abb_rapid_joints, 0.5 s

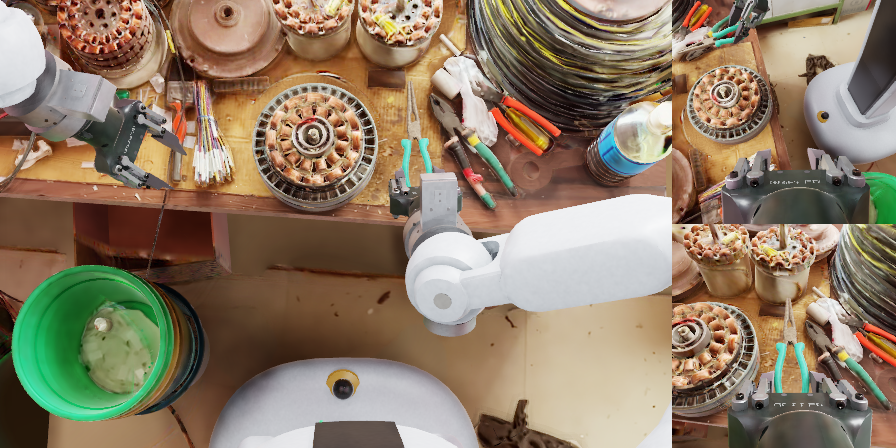R joints 12 56 -95 121 114 19 70, 420 -103 500, 61 0 -79, 2 -100 1, 42. L joints 123 39 -55 -97 -49 -8 53, 400 214 606, -15 -44 -89, -95 32 0, 46. Camera 142 16 1583, 19 0 -98, -2 -100 0
T_ROB_R: MoveAbsJ [11.8,55.8,-94.8,120.9,114.4,19.3,70.5], vmax, fine, tool0;
T_ROB_R: g_MoveTo 42.3;
T_ROB_L: MoveAbsJ [122.8,38.8,-54.7,-96.9,-48.8,-7.6,53.4], vmax, fine, tool0;
T_ROB_L: g_MoveTo 45.6;

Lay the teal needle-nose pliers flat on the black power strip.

T_ROB_R: MoveAbsJ [20.8,49.7,-97.6,127.6,111.8,5.5,58.9], vmax, fine, tool0;
T_ROB_R: g_MoveTo 0.0;
T_ROB_L: MoveAbsJ [125.3,44.4,-57.8,-96.0,-50.7,-6.0,52.6], vmax, fine, tool0;
T_ROB_L: g_MoveTo 45.3;
